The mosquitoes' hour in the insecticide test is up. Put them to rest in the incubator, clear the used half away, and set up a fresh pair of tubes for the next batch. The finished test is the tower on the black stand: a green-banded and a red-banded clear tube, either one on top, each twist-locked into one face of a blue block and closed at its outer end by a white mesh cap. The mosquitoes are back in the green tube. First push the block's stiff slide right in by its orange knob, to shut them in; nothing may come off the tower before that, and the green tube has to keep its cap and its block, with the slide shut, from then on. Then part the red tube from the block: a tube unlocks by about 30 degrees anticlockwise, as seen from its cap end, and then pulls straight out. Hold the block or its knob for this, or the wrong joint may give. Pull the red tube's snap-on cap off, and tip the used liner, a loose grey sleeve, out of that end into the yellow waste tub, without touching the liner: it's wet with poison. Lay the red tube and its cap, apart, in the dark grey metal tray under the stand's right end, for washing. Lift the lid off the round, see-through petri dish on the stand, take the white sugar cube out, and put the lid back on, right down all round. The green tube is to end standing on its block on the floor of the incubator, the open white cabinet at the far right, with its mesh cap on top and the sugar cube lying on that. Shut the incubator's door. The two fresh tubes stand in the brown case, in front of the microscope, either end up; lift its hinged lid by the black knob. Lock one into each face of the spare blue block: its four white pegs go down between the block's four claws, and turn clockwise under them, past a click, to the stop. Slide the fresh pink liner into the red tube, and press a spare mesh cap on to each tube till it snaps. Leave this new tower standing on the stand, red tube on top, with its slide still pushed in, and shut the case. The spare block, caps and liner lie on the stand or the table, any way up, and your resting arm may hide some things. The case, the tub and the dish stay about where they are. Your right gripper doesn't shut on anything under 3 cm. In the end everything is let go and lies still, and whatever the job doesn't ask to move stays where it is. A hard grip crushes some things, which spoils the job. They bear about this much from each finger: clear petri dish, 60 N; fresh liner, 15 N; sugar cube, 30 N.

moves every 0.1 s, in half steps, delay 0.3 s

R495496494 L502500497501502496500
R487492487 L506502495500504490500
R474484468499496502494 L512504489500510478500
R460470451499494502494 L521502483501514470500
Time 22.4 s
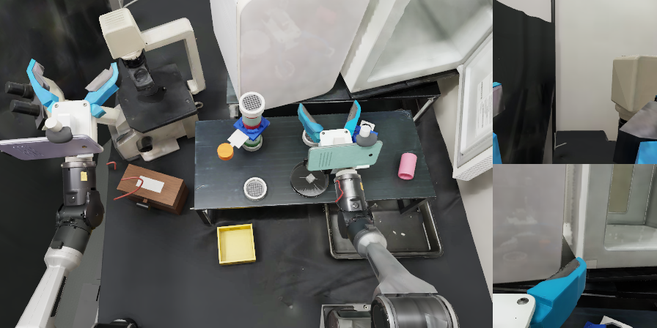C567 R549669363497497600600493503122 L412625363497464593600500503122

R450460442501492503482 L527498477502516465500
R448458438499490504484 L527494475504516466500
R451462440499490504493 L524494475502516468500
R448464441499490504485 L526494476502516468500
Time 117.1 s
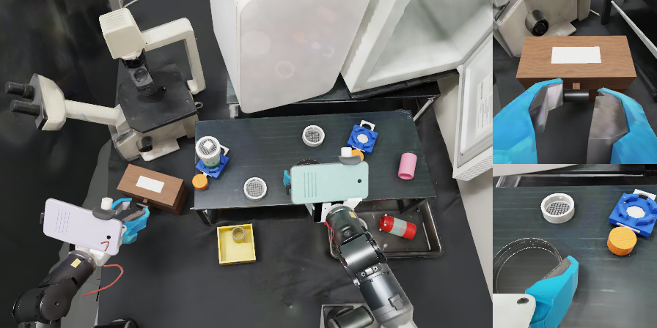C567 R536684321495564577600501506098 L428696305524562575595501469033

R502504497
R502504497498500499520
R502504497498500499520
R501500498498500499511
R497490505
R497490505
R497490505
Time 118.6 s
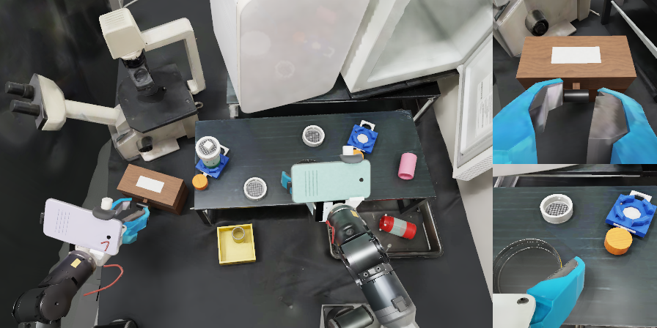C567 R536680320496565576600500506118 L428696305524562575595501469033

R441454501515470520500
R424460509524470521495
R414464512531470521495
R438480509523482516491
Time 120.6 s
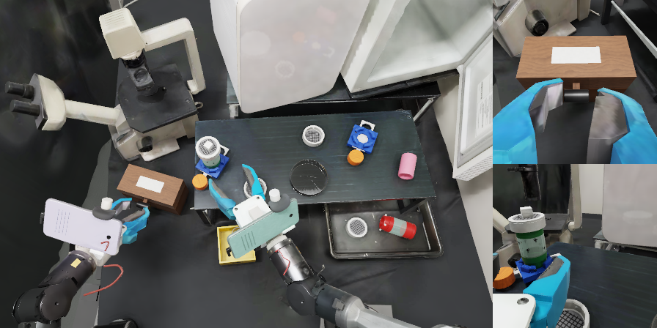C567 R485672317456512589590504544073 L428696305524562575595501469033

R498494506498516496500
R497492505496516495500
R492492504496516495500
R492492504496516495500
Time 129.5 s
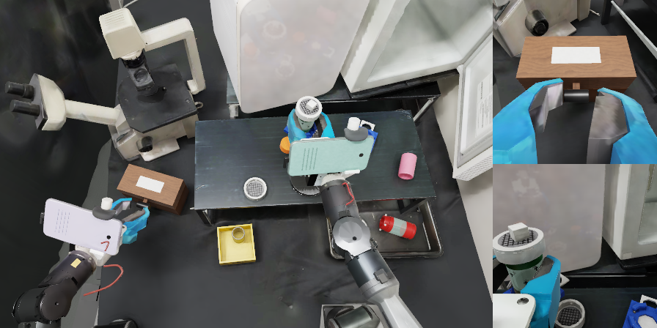C567 R534656347493522597600504507044 L428696305524562575595501469033

R556486517499494502490
R552492516496494502490
R551498520495494504490
R556500521494494505490
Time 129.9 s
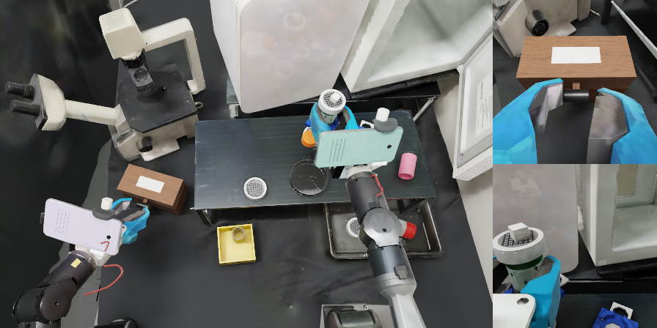C567 R547652350494521598600502506044 L428696305524562575595501469033

R550502519494494505490
R553500522497494505490
R557498527497496505490
R552498526498496506490
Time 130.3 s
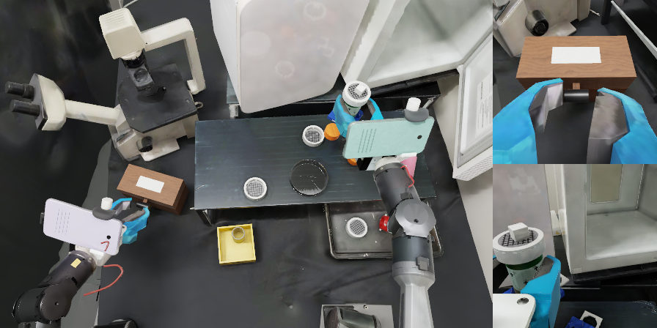C567 R560649353495522597600502505044 L428696305524562575595501469033

R554494531500498507490
R556494535498500506490
R545494533500500507490
R547492537500500507490
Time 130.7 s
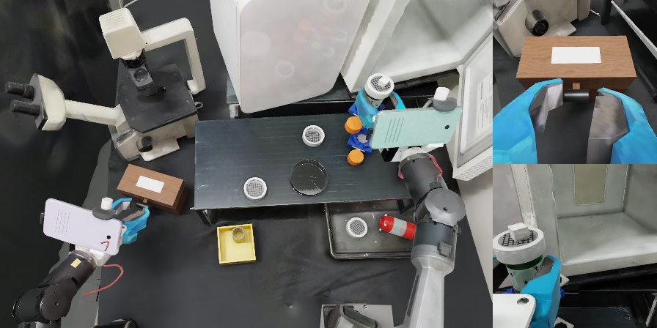C567 R571648357496523597600501504044 L428696305524562575595501469033

R550494541501502506490
R537496535500500507490
R534498535500500507490
R535498538503500507490
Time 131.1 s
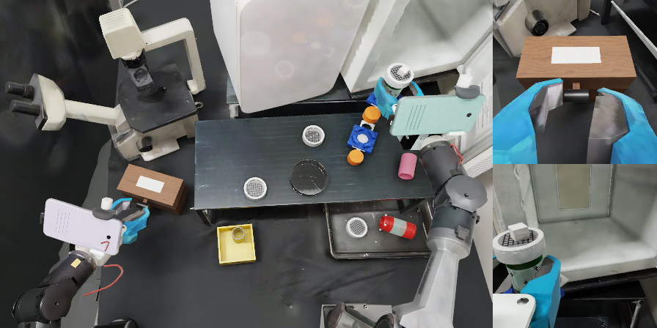C567 R582645362499522598600500501044 L428696305524562575595501469033

R530500552503500507490
R524504560502500508490
R515502571502498508490
R510502574500498510490
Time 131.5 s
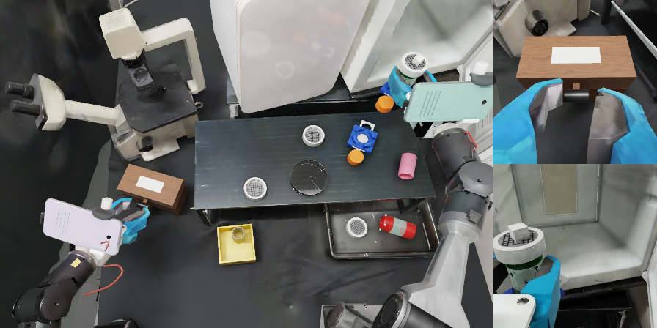C567 R589644368501521598600498499044 L428696305524562575595501469033

R506506577499498509490
R506508577499498509490
R508508578500498507490
R508508578500500507490
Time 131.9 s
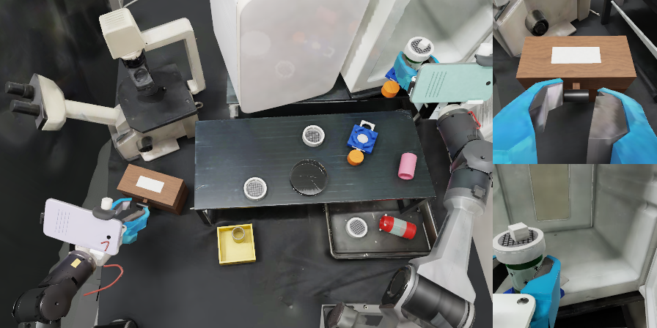C567 R593644381501521598600499499044 L428696305524562575595501469033

R507506575500500507490
R506506569500500507490
R503506553499500509490
R502508543499500509490
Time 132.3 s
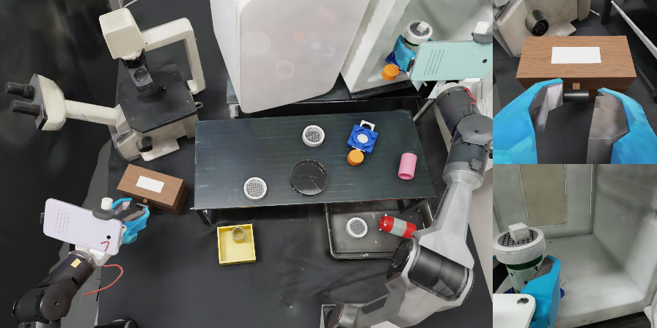C567 R596644392501521598600498499044 L428696305524562575595501469033

R501506537500500507490
R498506535500498507490
R496508531500498507490
R492508526499498509490
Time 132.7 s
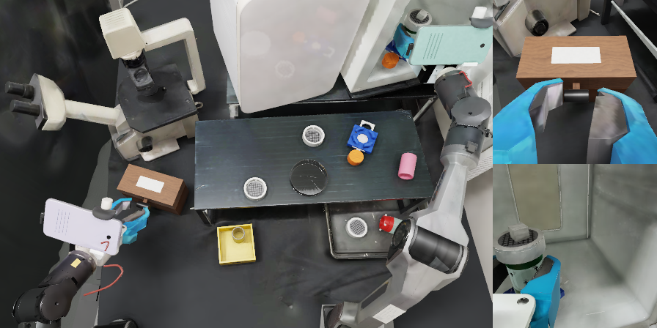C567 R598644400502521598600499498044 L428696305524562575595501469033

R489510519499496509490
R490508518500496507490
R490508518500496507490
R493508522500498507490
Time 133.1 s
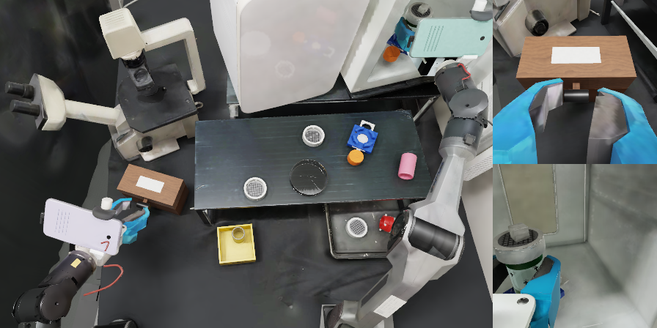C567 R599644404503520598600499498044 L428696305524562575595501469033

R490508518498498506490
R489508512498498506490
R488508507497496508490
R488508504499496509490
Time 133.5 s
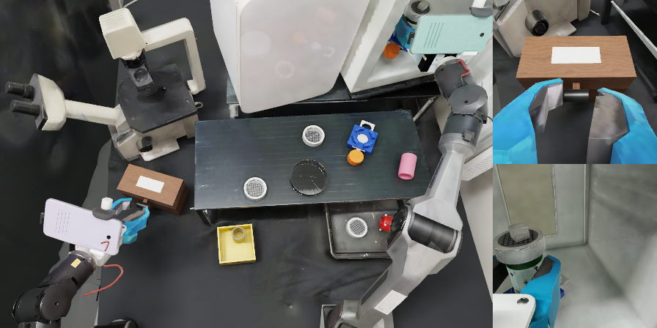C567 R599644407502520598600499498044 L428696305524562575595501469033

R491508503500498507490
R492508504500498507490
R493508503498498506490
R496508502
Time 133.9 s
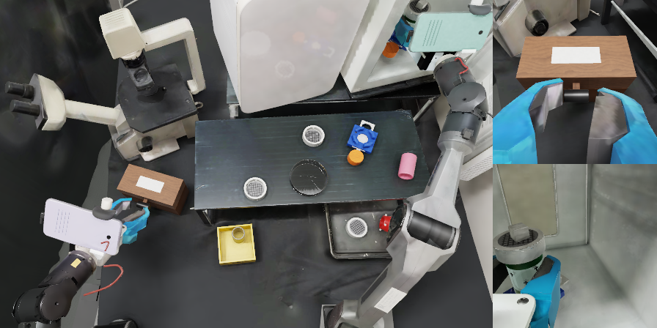C567 R599644407502520598600499499044 L428696305524562575595501469033

R496504502
hold
R500494500
R501494498
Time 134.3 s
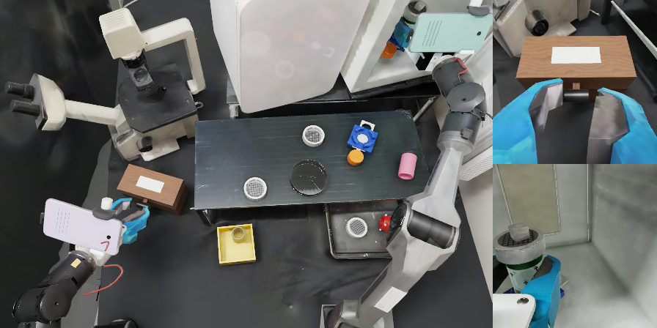C567 R598646408500522598600502499044 L428696305524562575595501469033

R501496498
hold
hold
R500504500
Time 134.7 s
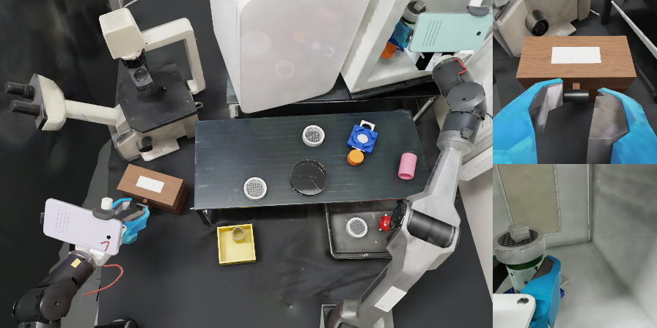C567 R597646408500521598600502500044 L428696305524562575595501469033

R500512500
R500518500
R502522501
R504514501498502499490
R506506499
R506506499
R506508499
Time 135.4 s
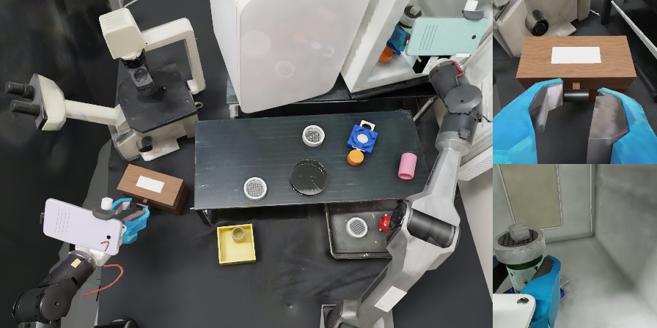C567 R597650408499523597600503501044 L428696305524562575595501469033

R504510498
R504506498
R504506498
R504506498
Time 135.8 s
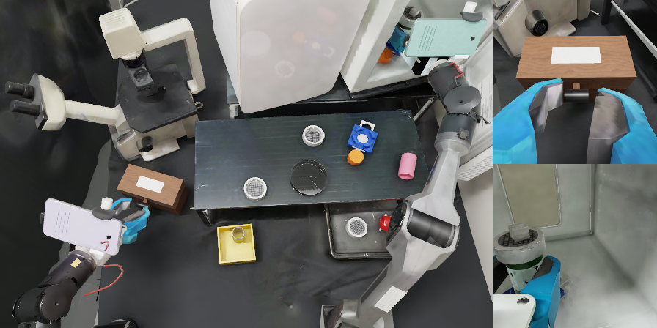C567 R597651408499522598600503500044 L428696305524562575595501469033

R501506498
R504506498
R501506498
R500506500
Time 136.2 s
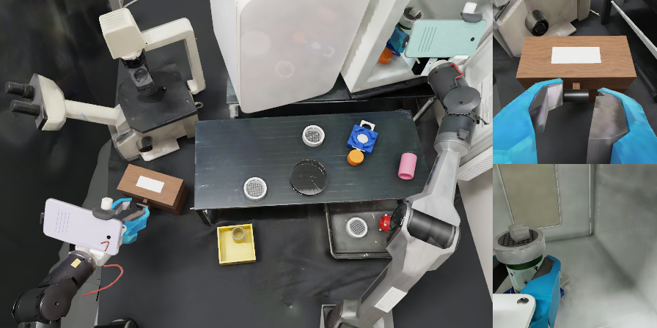C567 R598651408500522598600502500044 L428696305524562575595501469033

R500506500
R500504500
R500504500
R500504500
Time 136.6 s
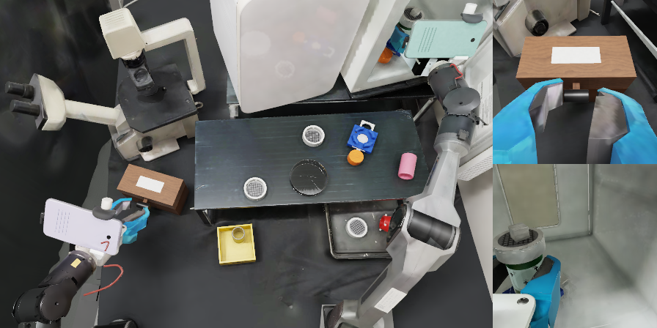C567 R598651408500522598600502499044 L428696305524562575595501469033

R500504500
R500504500
R500504500
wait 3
R500504500500500500525
R500504500500500500525
R500502500500500500520
hold
hold
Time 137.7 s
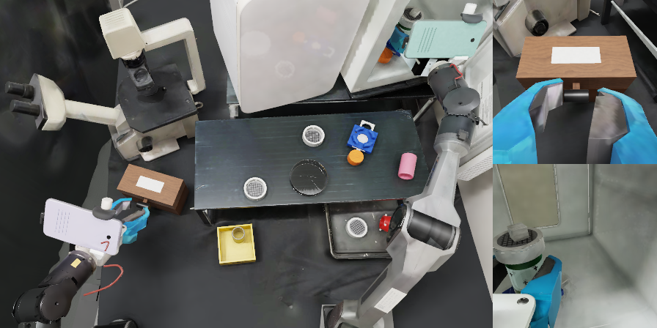C567 R598651408500522598600502499065 L428696305524562575595501469033

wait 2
R497500491
R495500482
R491500460
R489498444
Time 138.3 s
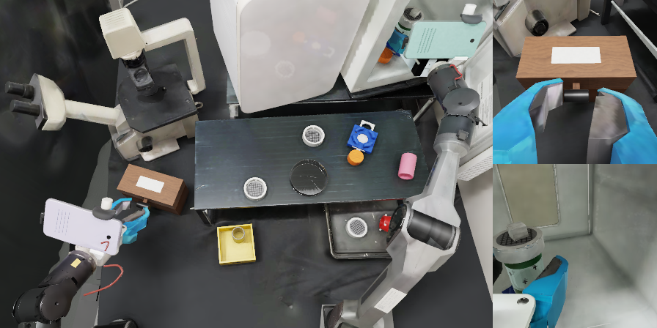C567 R598651407500522598600502499067 L428696305524562575595501469033

R490496433
R492494429
R494496426498502496500
R494498426497500493500
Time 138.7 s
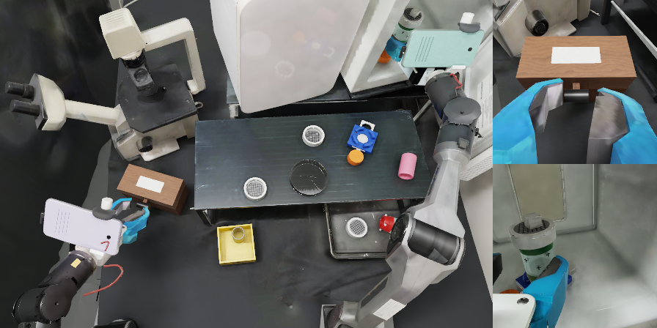C567 R594651399499522597600502500067 L428696305524562575595501469033

R496502425495502487500
R495506422492502480500
R493508418490500476500
R495512415487502472500
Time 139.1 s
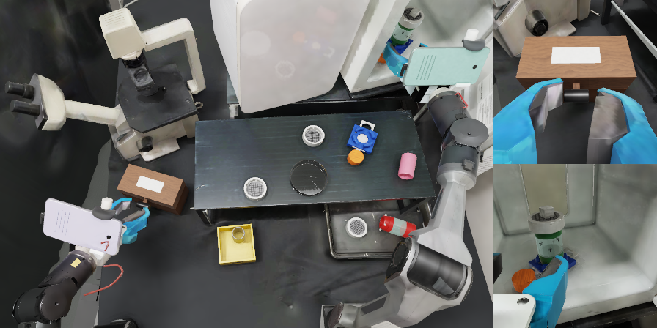C567 R593650386502523597600499499067 L428696305524562575595501469033

R501514435489502478500
R502514433490500479494
R504516426489500480494
R502516429491500482500
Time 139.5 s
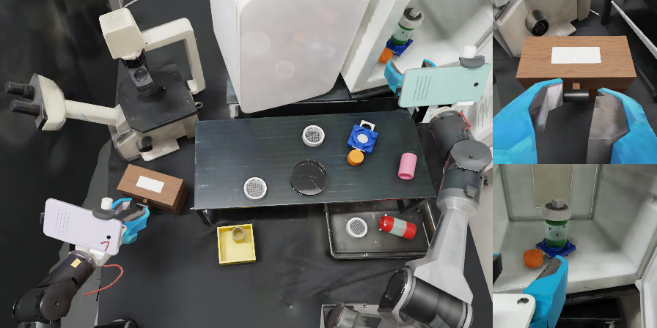C567 R591649373505527596599486499067 L428696305524562575595501469033

R496516427489498480494
R495516422489496480494
R497518418488496482500
R501518416487496484494
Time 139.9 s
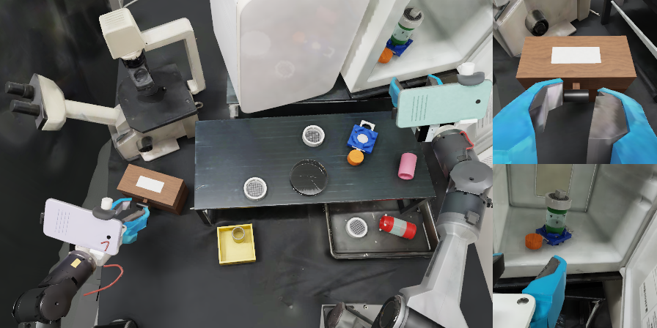C567 R592649362510529595597476497059 L428696305524562575595501469033

R502520415487496484494
R502522412485498483500
R499520437487498487500
R502520436486498488494
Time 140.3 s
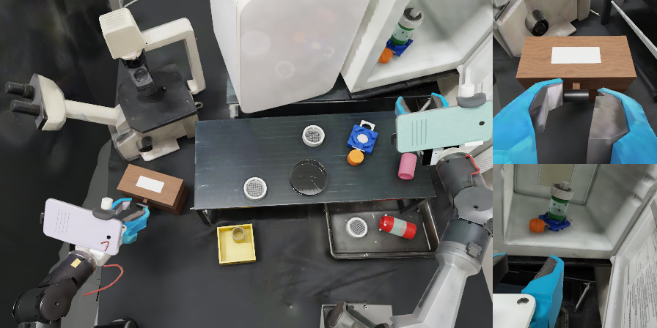C567 R593649348512532594595468499051 L428696305524562575595501469033

R508522428486498488494
R511524416483500486500
R513524412482500483494
R518524413481502482494
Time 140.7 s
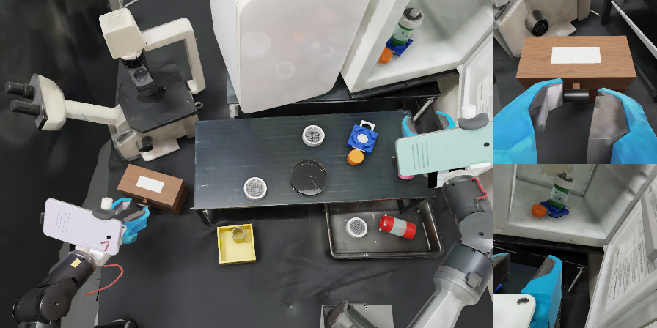C567 R594649336515535592592461500046 L428696305524562575595501469033

R518524423481502485500
R526524426480502484494
R536524425478504483494
R535520434481504482500
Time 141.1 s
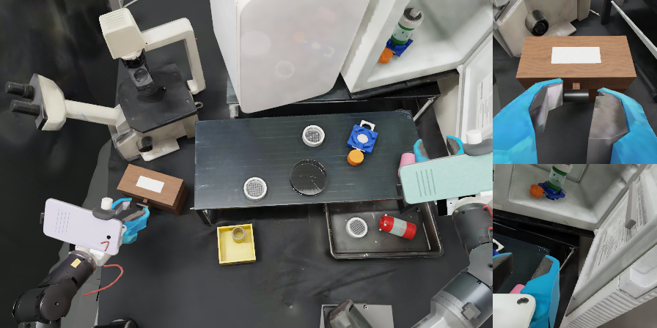C567 R598650322521540589588452501040 L428696305524562575595501469033

R545512441482504480500
R555508443482504480500
R555506451482504483500
R564508459481502485500
